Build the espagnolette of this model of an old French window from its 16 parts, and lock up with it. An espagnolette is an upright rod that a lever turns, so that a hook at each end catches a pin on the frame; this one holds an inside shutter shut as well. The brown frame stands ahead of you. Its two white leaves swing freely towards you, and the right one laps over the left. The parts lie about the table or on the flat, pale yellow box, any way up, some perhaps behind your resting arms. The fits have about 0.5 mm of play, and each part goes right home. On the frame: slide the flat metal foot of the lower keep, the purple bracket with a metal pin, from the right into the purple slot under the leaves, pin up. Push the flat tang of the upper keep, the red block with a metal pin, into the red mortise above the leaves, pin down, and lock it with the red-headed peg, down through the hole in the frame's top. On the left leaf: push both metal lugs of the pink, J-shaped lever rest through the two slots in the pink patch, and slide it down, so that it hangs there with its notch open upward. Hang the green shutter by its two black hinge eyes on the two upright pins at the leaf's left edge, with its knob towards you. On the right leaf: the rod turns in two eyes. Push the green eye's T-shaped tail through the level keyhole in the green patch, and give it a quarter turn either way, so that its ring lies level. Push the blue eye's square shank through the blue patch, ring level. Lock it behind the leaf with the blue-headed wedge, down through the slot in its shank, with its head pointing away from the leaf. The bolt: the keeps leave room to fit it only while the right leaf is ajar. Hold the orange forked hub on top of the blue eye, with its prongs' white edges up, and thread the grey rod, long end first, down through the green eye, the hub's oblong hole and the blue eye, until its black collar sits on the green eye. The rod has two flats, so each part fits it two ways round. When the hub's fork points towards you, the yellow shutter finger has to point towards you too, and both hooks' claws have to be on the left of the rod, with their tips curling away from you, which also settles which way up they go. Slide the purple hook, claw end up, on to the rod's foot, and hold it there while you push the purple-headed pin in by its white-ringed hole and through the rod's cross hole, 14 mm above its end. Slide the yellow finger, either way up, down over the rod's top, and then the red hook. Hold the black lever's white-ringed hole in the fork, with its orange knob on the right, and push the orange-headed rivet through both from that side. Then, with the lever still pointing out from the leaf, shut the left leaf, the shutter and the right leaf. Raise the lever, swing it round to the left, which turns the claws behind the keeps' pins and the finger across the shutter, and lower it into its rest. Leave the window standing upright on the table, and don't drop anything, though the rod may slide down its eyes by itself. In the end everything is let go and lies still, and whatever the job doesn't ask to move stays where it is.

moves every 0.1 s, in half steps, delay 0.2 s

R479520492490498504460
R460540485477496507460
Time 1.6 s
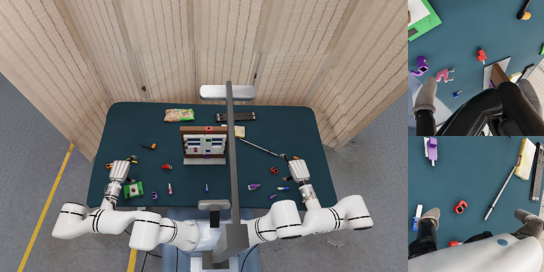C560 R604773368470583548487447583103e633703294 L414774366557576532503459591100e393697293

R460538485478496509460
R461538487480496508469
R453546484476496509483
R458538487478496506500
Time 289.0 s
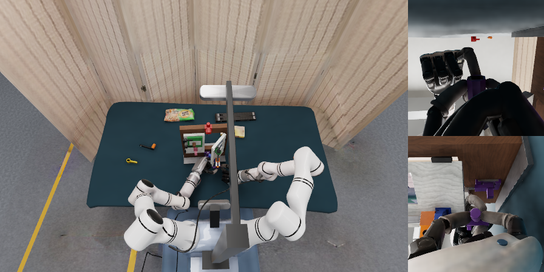C560 R527797380419498559498600500013e604701341 L522800380599510501499497600022e438739327

R492496497
R492496497
R492498497
R492498497
R492498497
R492498497501498501522 L501500499499502501523
R492498497501498501522 L501500499499502501523
R493496495501498501515 L503500500500500500518
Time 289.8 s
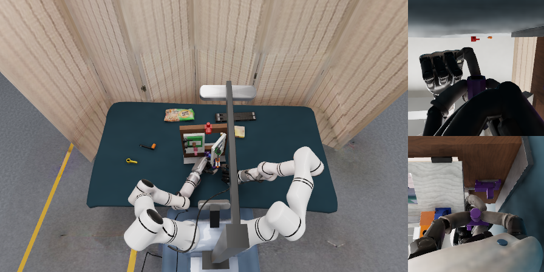C560 R527797380420498559498600500013e604701341 L521800380599511501499497600022e438739327

R500498500500500500506 L493506504501498501505
L493506504
R501500504 L490506504
L490506504
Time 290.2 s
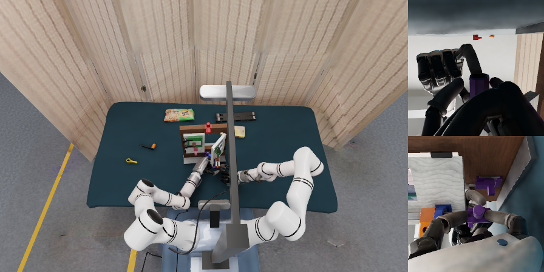C560 R526797380419498559497600500025e604701341 L523799380600510499501497600034e438739328

L490508504
L491508505
R520498501 L474504504
R538498500 L457502504
R550496501503498497500 L445506504
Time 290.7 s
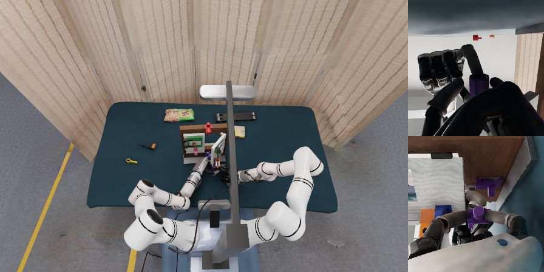C560 R527797380419498558497600500025e604701340 L523799379600510499501497600034e437739328

R547492498506496495500 L445508502500496506500
R551494497511492485508 L448520490499496511486
R555498496514488477508 L451528485501496516486
R558502499517486471506 L438532486503498524495
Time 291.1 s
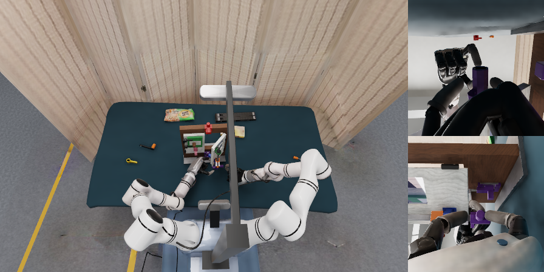C560 R536796379417499556501600503026e609698337 L515799379599511500501497600033e432737327

R557504500517486471500 L425530489504498529500
R535504500511490482500 L442520499502496520500
R533504500509492483500 L442516504502496520500
R540506496511488476500 L427514506504498529500
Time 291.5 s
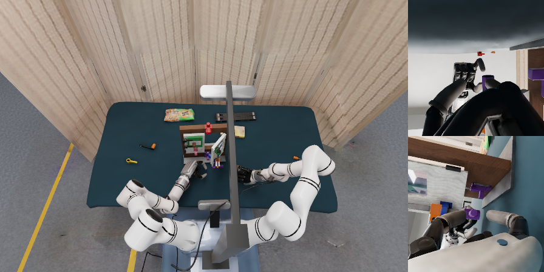C560 R546797378413509549518597514030e608691338 L505803375597526500502494600025e428735326

R540506499511490479500 L427514509504496526500
R538504500511490479500 L429510514504496526500
R543506496511488476500 L423508513504498531500
R535504500509490481500 L430504515504498526500
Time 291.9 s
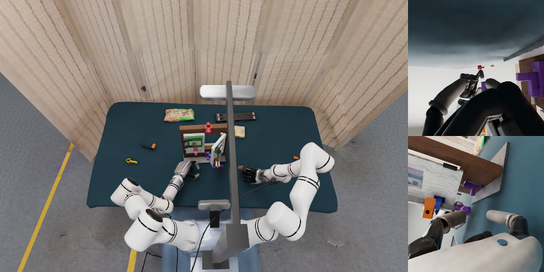C560 R554798378412518544530593522030e606687339 L494805376591541501503491600025e423731327

R535506500508492479500 L433504515504498526500
R540506499510490475500 L424504515504500531500
R534504499508492479500 L433502515503498524500
R534504499508492479500 L431502517504498526500
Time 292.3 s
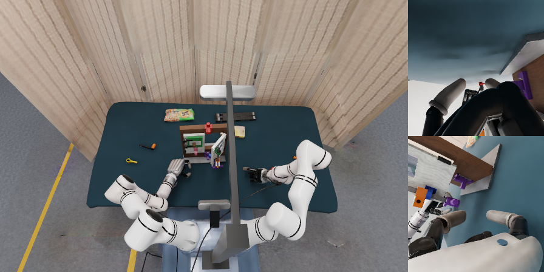C560 R562799377413530539543585531030e602685341 L481806378581558502506488599025e420725328

R538506498507488475500 L424504515504498531500
R531504499505492479500 L433500515504498526500
R530504500505492479500 L434500514503498527500
R536506497506490473500 L424502515503498533500
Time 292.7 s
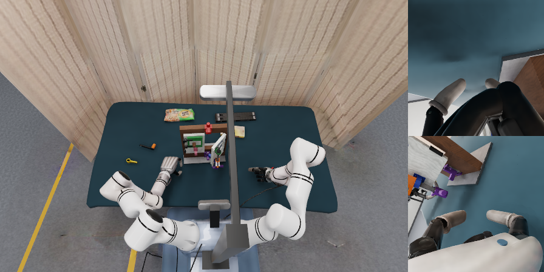C560 R569800377416542535553576538030e596683344 L469806381569572504509486599025e417719329

R531504499505492479500 L434502514503498524500
R528502499504492478500 L436502513503498524500
R537504499504490472500 L426504513503498533500
R528502501504492478500 L436500513502496526500
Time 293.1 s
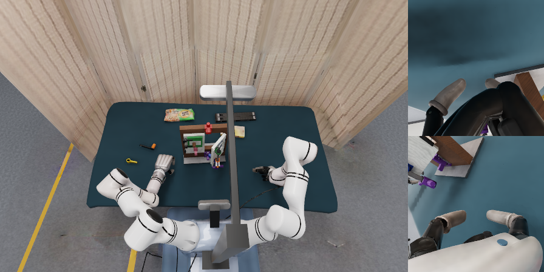C560 R576801377422554532562565544030e590683346 L458806383555583505512486598025e416715330

R530502500502494479500 L436500513502498526500
R534502499501492472500 L424502512503498533500
R527500500501494477500 L434502511502498526500
R525500501501492477500 L437502511502498526500
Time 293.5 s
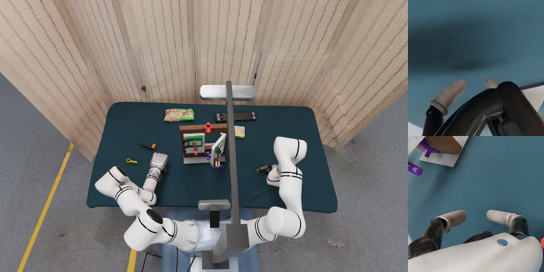C560 R583802377431566529570552549030e582684348 L446806385538592507515487598025e416712331

R534502499500490473500 L423502513503498533500
R527500500500494479500 L437500511503496524500
R525500501498494477500 L436500510502498526500
R532498503499492472500 L426500511501498534500
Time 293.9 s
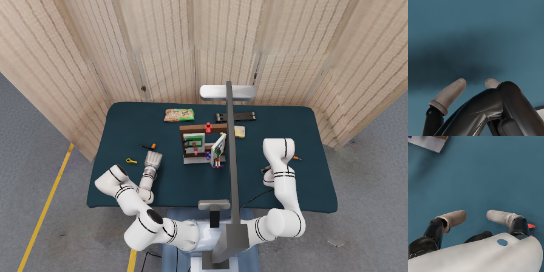C560 R589802377442577525575539553030e573686350 L435806387520598508518488598025e416711332

R525498504501494477500 L437500508502496526500
R527498503498494477500 L441500510500498524500
R533500500496492471500 L426500511500498533500
R525498501500494479500 L440500508500496524500
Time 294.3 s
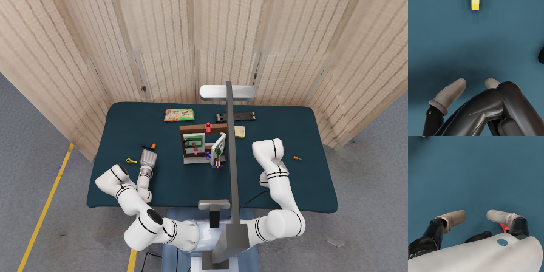C560 R594802377455587522578527556030e564688350 L424806389502600509520491597025e417711333

R524502500498494480500 L446500509499498523500
R528502501495494477500 L441498510500498527500
R524502503497496479500 L440498508502496526500
R513500499499498487500 L463500504499498514500
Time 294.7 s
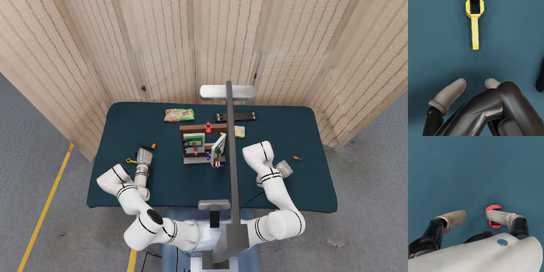C560 R600802377469593518579514560030e556693349 L413806391484598509522494597025e418711333

R511502498498498489500 L467500506498498513500
R513504499498496489500 L466498507499498514500
R511504501499496490500 L466498507501498513500
R510504499498498491500 L470500503499498511500
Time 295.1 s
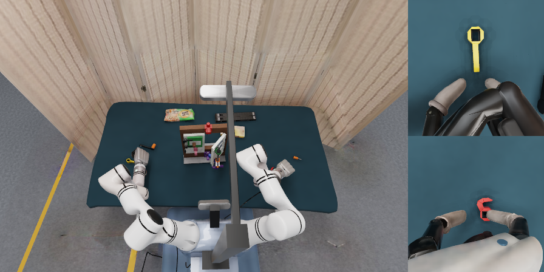C560 R604802377479597516579507561030e550696348 L407806393473596509522497597025e419713334

R508502500498498491500 L472502501499496511500
R506502500497498494500 L474502502500496508500
R506502500499498496500 L477500502500498508500
R506502500500498494500 L477498502500498508500
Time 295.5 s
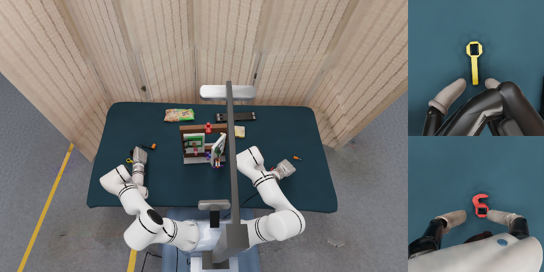C560 R606803377485598514578503563030e547699347 L403806394467594509522498597025e420714334

R507502499499498493500 L477500502500496508500
R504502499 L482500501500496506500
L487500498
L489498499
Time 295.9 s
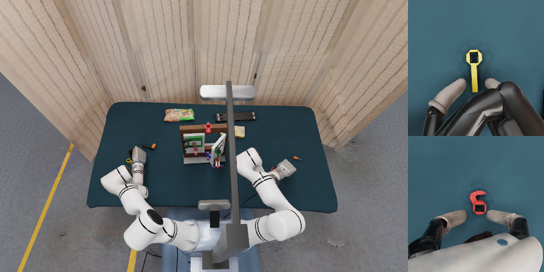C560 R607803376488598513577501563030e546701346 L401806394463592509522499598025e420715334

L489498499
L489498499
L489498499
L489498499
L492498500
L493498498
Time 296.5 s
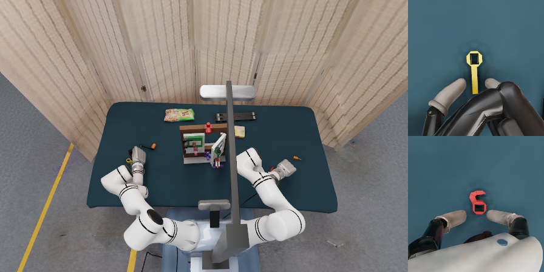C560 R607803376489598513577501563030e546701346 L400806394462592509522500598025e421715334

L496498498
hold
hold
R503516503500502500500 L493514501
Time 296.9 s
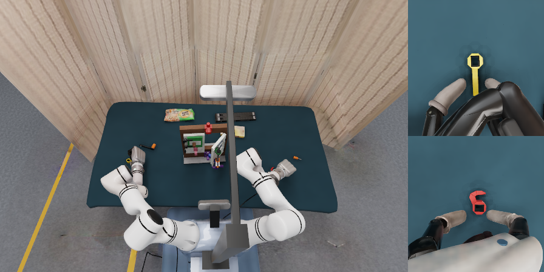C560 R607803376489598513577500564030e546702346 L400806394462592509521500598025e421715334

R503530506503502500500 L489524502
R504532502 L490530498
R506524500 L493522498
R503518503 L494516497
R501514501 L496512498
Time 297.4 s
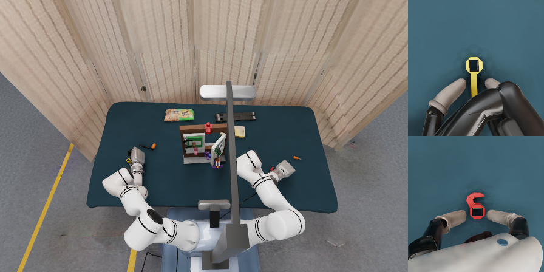C560 R607808377489598514578500563030e547706346 L398810395462592509521499598025e421718333

R500514500 L496512498
R501512499 L496508498
R501508499500502500495e514504503 L497510497500502500492
R501508499500502500495e515502505 L499514499500502500492
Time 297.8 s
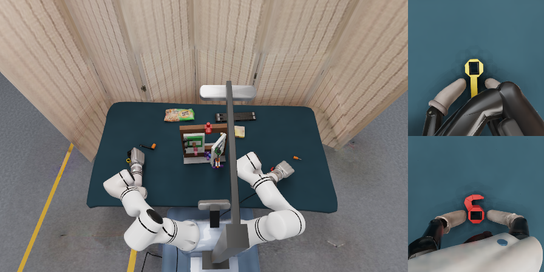C560 R607811378489598514578500563030e547708345 L397812395462592509521499598025e421721332

R499504501 L499512496
L500508497
L499506499
R500500500500500500471 L499506499500500500485
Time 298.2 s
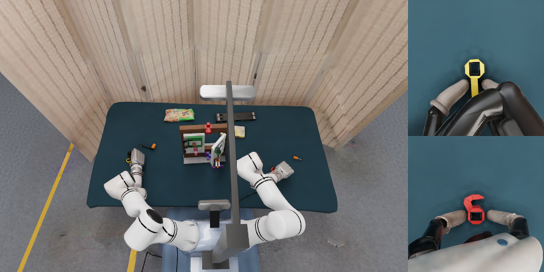C560 R608812378489598515578500562030e549709346 L397814395462592509522499598017e421722331

R500500500500500500471 L500504497500500500485
R500500500500500500483
R500500500500500500483
R500500500500500500483
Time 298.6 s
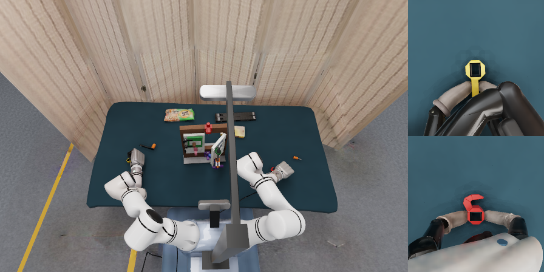C560 R607812378489598515578500562021e549707346 L397814395462592510522499598007e421722331

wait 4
R493458507499496501490 L514464498499506499497
R485416513497490500490 L530428497497510497497
R467398532497480500490 L556412508500524497497
R456402540493472501490 L580424508499534496497
R450404543493470501490e508384490 L591434499497536494497
R450402540494470503490e515384481 L591432499500536494497
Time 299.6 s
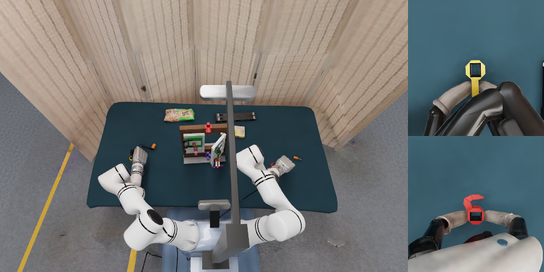C560 R603797381488599510572502570021e547693346 L406803393466593511533501594007e419710335

R449404536497470503490 L592432497500536494497
R452402533499466501490 L592432494499534496497
R449402530499466501490 L592432494499534496497
R450402529500466503490 L591432493500534494497
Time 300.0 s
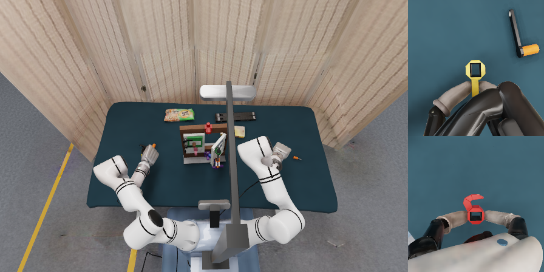C560 R592776389485599502552506585021e550668340 L428790391474595517559502581007e420695337

R448402526501466504490 L591434490502532496497
R452402522503466503490 L591434490500532497497
R451402520504464502490 L593434489500532497497
R452400519507464502490 L591434487503532497497
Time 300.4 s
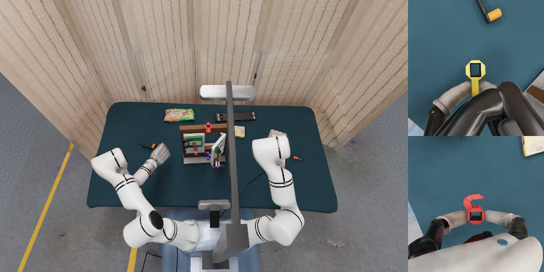C560 R582756395484599499529506596021e559649329 L447777387482596521576500565007e424682338

R450398519508464503490 L591436485503532497497
R450400516510464502490 L591434485501532499497
R470440508506478500490 L580442487501526499497
R489482502501494501490 L567452490504522499497
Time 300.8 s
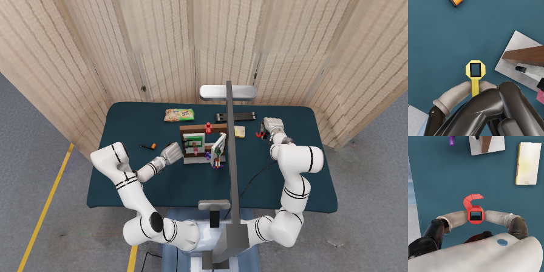C560 R573735398484599500503501600021e570638316 L465765384489597524588498547007e429671337

R499502496 L561456490503520497497
L538470495501512499497
L538470498503512500497
L551464494503514500497
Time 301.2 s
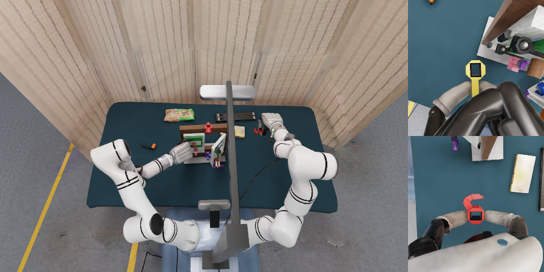C560 R571733399483599500501500600021e574636311 L476758381494596526593497536007e433663335

L564456493504518499497
L565456495504518499497
L564456496506518500497
L565456495506516500497
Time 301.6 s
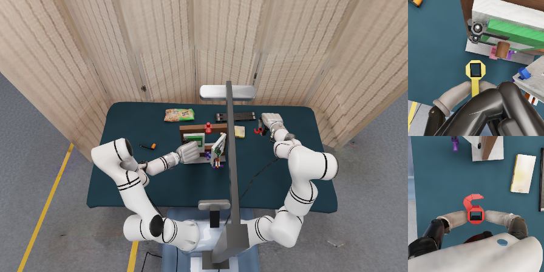C560 R571733399483599500501500600021e574636311 L486751379496596527596496526007e436658332

L541470498504510499497
L541470498504510499497
L551464497506512500497
L567454496506514500497
